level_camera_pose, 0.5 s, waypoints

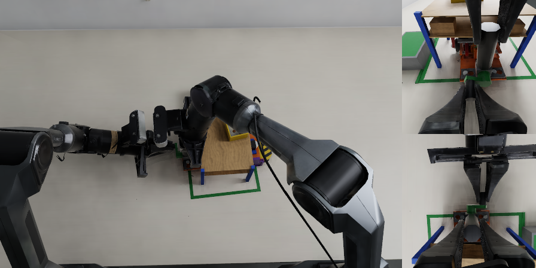R -39 747 306, -27 96 -4, -11 1 99, 22. L -86 809 324, 88 47 10, 11 1 -99, 13. Camera 850, 0 91 41, 100 0 0
R490687327473596496489501599022 L478702331588547510511501401013

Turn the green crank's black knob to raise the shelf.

R490687327473596496488500599000 L478705331587548511512501401000
